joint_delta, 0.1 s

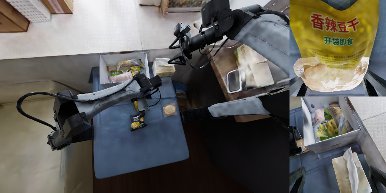R joints 13 95 82 -54 -41 -48, 339 -210 213, 14 71 -69, 95 -30 -11, 97. L joints -68 140 117 -70 -1 109, 174 -25 20, -1 4 -100, -6 100 5, 78. Camera 67 -6 569, 20 -9 -98, -16 -99 6

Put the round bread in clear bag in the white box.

R500500500500500500501 L501503522478502501497
